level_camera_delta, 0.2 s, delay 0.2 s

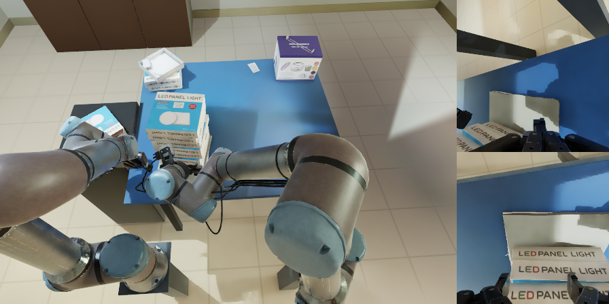R -167 862 484, 6 77 63, -99 0 10, 71. L -319 898 495, 63 77 -6, -77 63 8, 0. Camera 974, -1 85 53, 100 1 0

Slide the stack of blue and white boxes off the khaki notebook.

R483532508500500500501 L512517499500500499499
